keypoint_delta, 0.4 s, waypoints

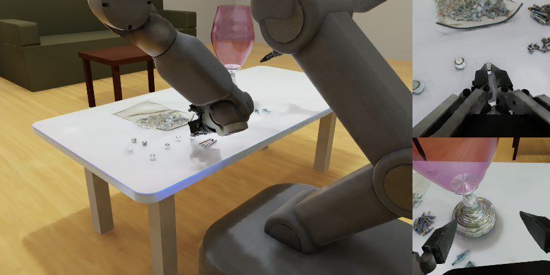R 230 263 1374, -71 57 42, 50 -2 87, 88. L -43 433 1026, -36 55 76, 90 0 43, 8. Camera 452, 0 40 92, 100 0 0

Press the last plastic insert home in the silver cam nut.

L500497501513501505486501492
